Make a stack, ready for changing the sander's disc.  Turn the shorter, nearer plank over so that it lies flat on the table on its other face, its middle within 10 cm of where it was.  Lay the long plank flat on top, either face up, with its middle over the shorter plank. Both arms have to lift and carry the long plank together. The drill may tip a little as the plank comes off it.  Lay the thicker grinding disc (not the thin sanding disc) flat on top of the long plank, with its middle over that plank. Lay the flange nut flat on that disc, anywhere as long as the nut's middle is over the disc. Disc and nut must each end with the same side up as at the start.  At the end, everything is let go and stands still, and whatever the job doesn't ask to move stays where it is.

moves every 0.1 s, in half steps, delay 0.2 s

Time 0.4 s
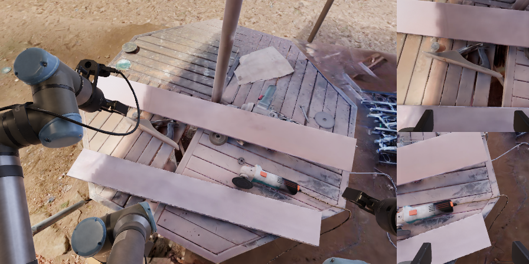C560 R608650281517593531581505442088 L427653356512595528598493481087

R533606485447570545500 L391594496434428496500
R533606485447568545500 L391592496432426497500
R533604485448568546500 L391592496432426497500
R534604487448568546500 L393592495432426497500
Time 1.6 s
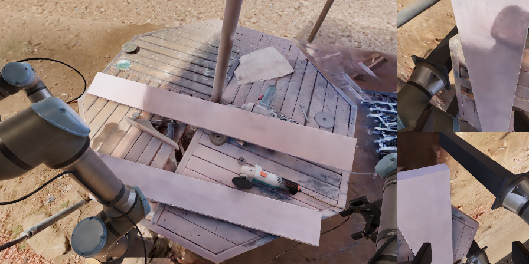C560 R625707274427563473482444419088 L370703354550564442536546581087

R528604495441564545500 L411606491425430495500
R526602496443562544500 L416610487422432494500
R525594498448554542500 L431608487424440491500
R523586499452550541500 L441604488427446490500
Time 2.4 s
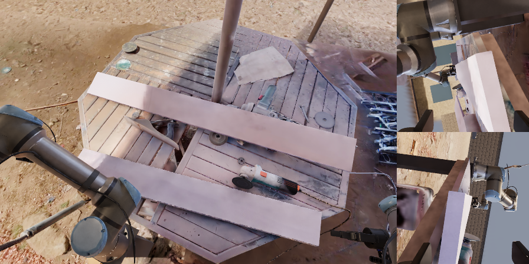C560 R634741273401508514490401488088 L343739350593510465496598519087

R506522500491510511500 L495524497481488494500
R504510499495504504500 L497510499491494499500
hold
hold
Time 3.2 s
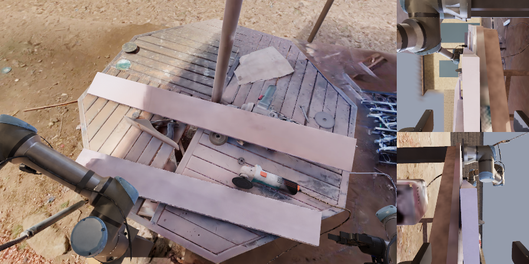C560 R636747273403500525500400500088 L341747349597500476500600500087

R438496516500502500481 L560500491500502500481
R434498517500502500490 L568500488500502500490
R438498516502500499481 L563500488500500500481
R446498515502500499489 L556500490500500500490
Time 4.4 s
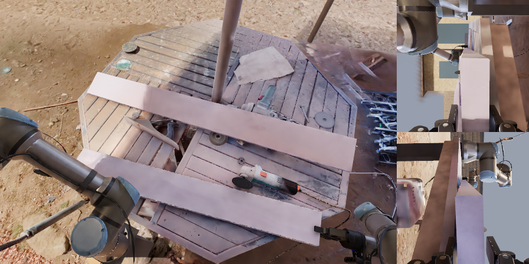C560 R617746277403500525500400499034 L359747346597500475500600500033

R500498500500500500480 L500496500500500500480
R500498500500500500482 L500496500500500500481
R500498500500500500482 L500496500499500498481
R500498500500500500482
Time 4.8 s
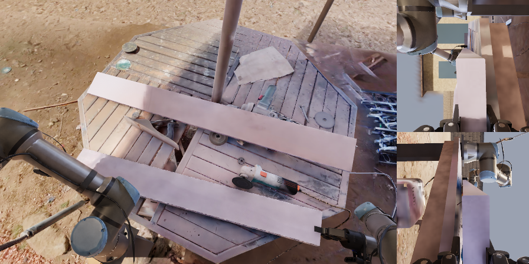C560 R617746277403500525500400499028 L359747346597500475500600500028

hold
hold
hold
R499488498 L501490502502500499490
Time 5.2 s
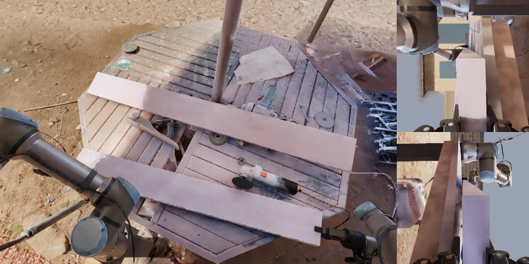C560 R617746277403500525500400499028 L359746346597499475501600500028

R499476498 L501478502
R497460490516502497490 L500458506516502497490
R495454485529504493490 L501450510529504493490
R491452480551506488490 L501448515551504488490
R489458480560506483490 L499454517561504482490
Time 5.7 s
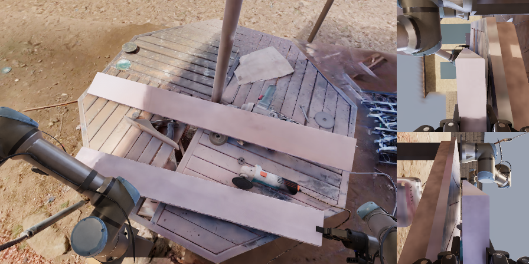C560 R617741276403500526499400494028 L359742346597499474502600505028

R489464480577504477490 L500458521577504479490
R490464482584504475490 L501460523584506475490
R491468486594504472490 L501462523594506472490
R490470489596504471490 L500466525598504470490
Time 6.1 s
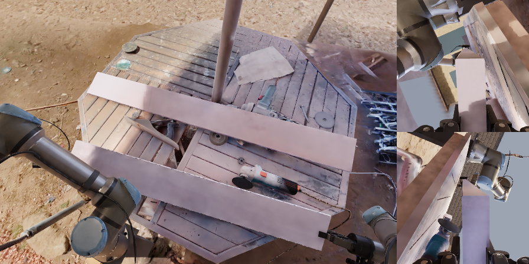C560 R615734273404500529487411456028 L359734349596499472514589544028

R492478494599504468490 L502474525599504470490
R494484500599504468490 L502478527599502468490
R496492506599504468490 L502486525599502468490
R496496508599504468490 L502492525598502466490
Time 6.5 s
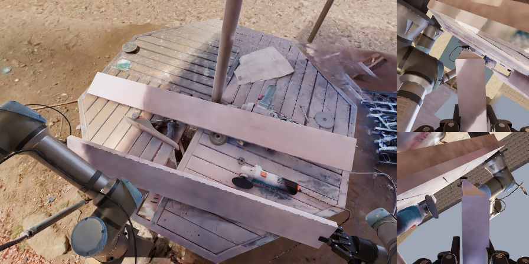C560 R614728271405500531472457414028 L359729354595500469529543586028

R497502509598502466490 L499502523599502468490
R497508509598502466490 L499506523598502466490
R495516510598502466490 L497514518598502466490
R497522509598502466490 L497520518598500466490
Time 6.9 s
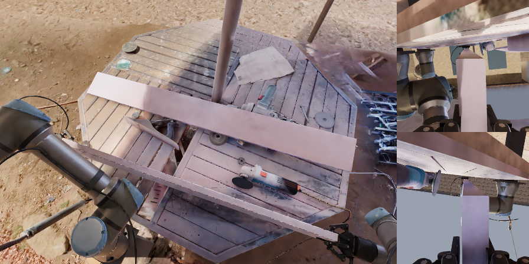C560 R613728272406500533468522408028 L359728358594500467532479592028

R496530508594502467490 L497528511595500469490
R495534504589500469490 L497532509589500471490
R493536498581500471490 L494534502582500473490
R492536494575500473490 L494536500575502473490
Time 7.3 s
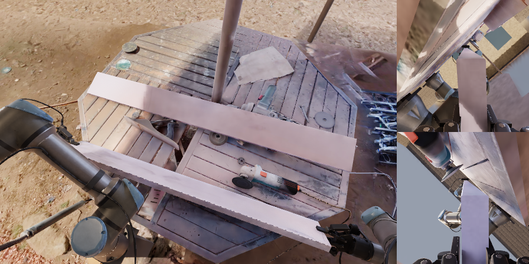C560 R612731274406500534478576439028 L359732361594500467522424561028

R490536489567500478490 L491536492568500476490
R489536485561500480490 L489536487562500478490
R486534475546500485490 L486532477548500484490
R484534470534500487490 L484532470534500489490
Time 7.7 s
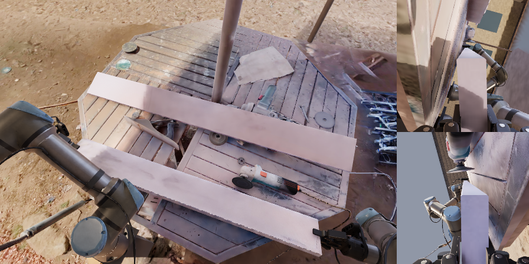C560 R611737273406499534493598481028 L358738361594500467507402519028

R487534473515500495490 L488532475515500495490
R492536482508500498490 L492534482508500498490
R497532490 L498530492
R496526495 L496524495
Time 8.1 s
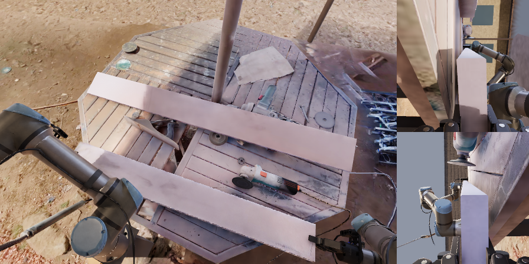C560 R608743268406500534500600501028 L356744356594501467501400500028

R497516497 L497514499
R497508499 L497506499
hold
hold
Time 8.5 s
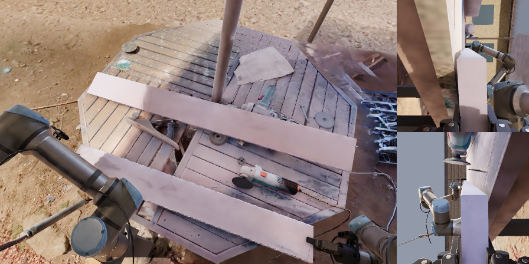C560 R608747267406500534500600501028 L355747356594501466501400499028

hold
R500502500498500501514 L500502500500500500514
R500504500498500501512 L500502500500500500511
R500504500498500501530 L500502500500500500529
R500504500500500500524 L500502500500500500522
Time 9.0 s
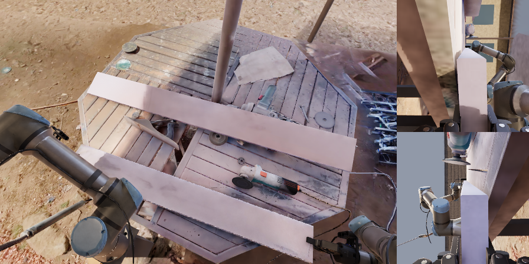C560 R608747267406500534500600501031 L355747355594501466501400499031

R521502493500500500540 L480502509500500500540
R542500486500500500536 L459500517500500500535
R574490501500500494530 L442494548505494503530
R591480521501502489519 L439490572511488507517
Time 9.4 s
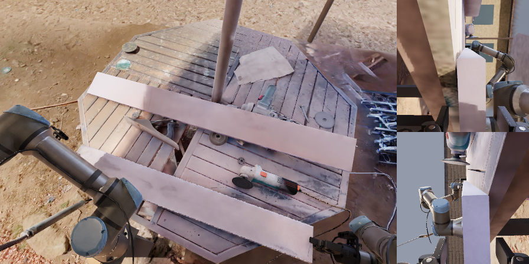C560 R610747267406500534500600500063 L353748356594501466501400499063

R601460558501502479506 L452484612521478512505
R599446577504504473500 L465478631526474515500
R591436599505504469500 L478470646529472518500
R588434602505504471500 L480468645530472520500
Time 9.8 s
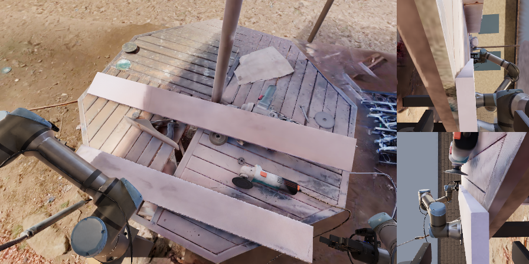C560 R626742272407507535508600501088 L343745371597508475506401491087

R585438607505502469500 L483468647532472521500
R586444609504502467500 L481468649533472525500
R589456612504502467500 L481470649533472525500
R590462616502504468500 L481470649531472526500
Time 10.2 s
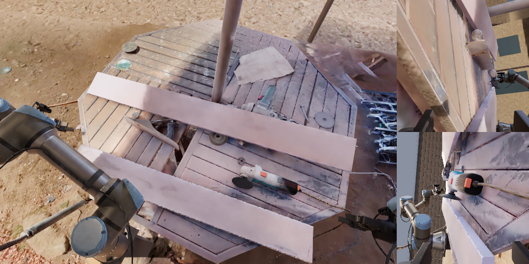C560 R642732290410524537527596504088 L339740397597523496521406475087

R591470618503502472500 L481474649532472521500
R588474616504502473500 L484476650532472521500
R584476609505500477500 L488482643530474515500
R578478603503500478500 L493488633529476512500
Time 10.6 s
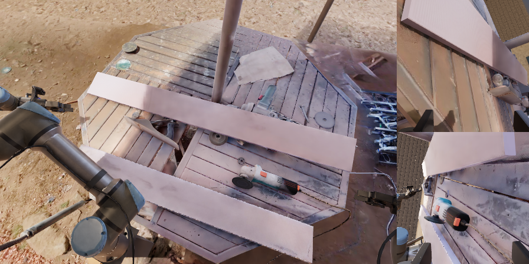C560 R658725311417540539545589505088 L336736424591535519540417462087

R565482588503498482500 L495494613524482509500
R555486579503498484500 L498502597521484506500
R541492556503500489500 L501504573514488504500
R534494546501500491500 L500504559513490502500
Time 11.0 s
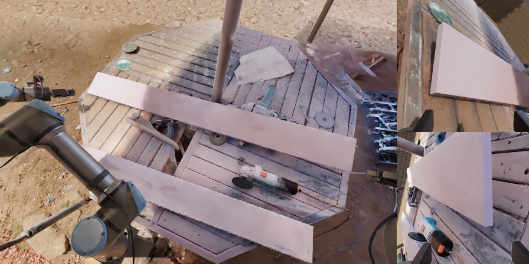C560 R672720329423549540557582508088 L334733447585537538552427455087

R518498524 L502502531507496502500
R506500513 L502502514
hold
hold
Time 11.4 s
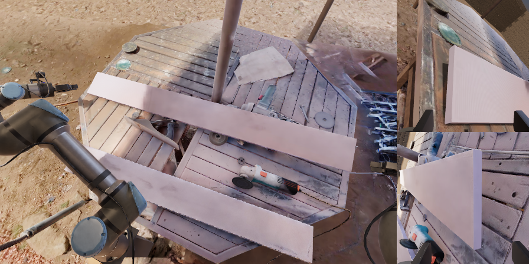C560 R677719337425553540561579509088 L334734456582536545556431453087

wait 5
R495504510500500500493 L512504517
R487510519500500500493 L522506535
R478516530500500500487 L538510553498500501493
R473520532500500500493 L543510560498500501493
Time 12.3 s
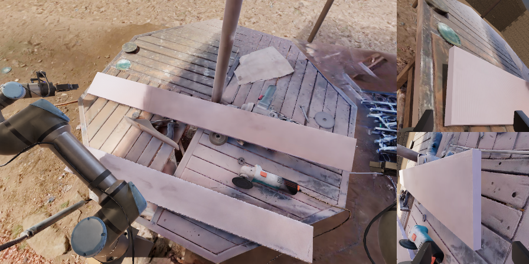C560 R677720338425553540561579509085 L335734458582536545556431453087

R469520533500500500487 L551512561498500501490
R466518530500500500492 L551512561
R469514527500500500486 L553514554500500500494
R470514524500500500492 L552516550
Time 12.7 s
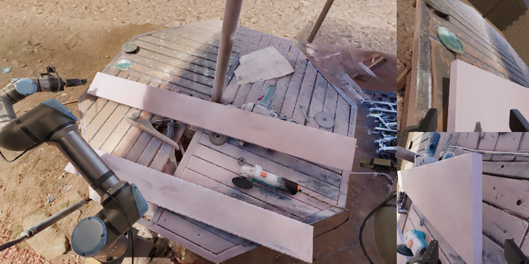C560 R672724343425553540561579509072 L343736468582537544556431454079

R476512518500500500486 L547516541500500500494
R478510516500500500492 L543514534
R482506510502500499493 L533512525
R486506509 L526510517
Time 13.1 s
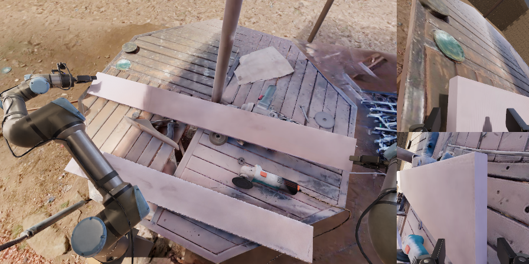C560 R666727347425553540560579508057 L352739477582537544556431454072

R493500504502500499491 L513506508498500501491
R497496503500500500491 L505502503500500500491
R500494500500500500483 L500500500500500500483
R500494500500500500491 L500500500500500500492
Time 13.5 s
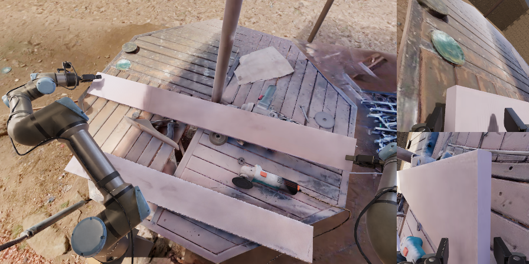C560 R664729349425553540561579509049 L356740480582537544556431454066

R501494502500500500484 L500498500500500500484
R501492502500500500491 L500496500500500500491
R499492504500500500483 L500496500501500502481
R499492504502500499485 L501494502501500502481
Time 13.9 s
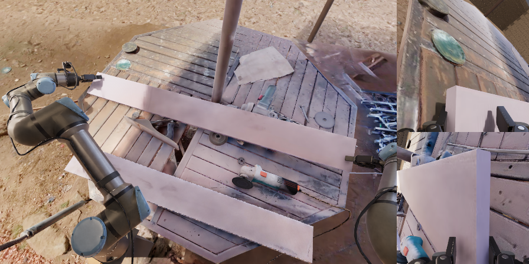C560 R664729348425553540561579509036 L356741480582537544556431454055

R499492504502500499485 L501494502501500502481
R499492504502500499485 L501492502
R499492503 L501492502
R499492503 L501492502
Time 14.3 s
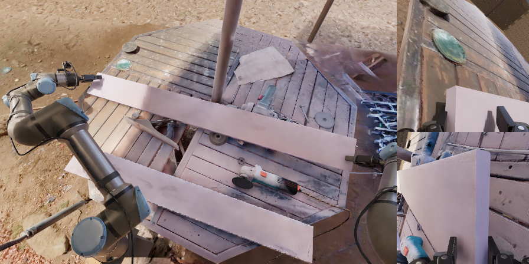C560 R664728348425553540561579508035 L356741480582537544556431455055

R499492503 L501492502
R499492504 L501492502
R499492504 L501492502
R499492504 L501492502
R499482503 L500480500
R498470501 L500470500
R494456489 L499450492
R492446482 L498442486
R486444458501500502490 L494432468501502502490
R482446445499502503490 L490432457499502503490
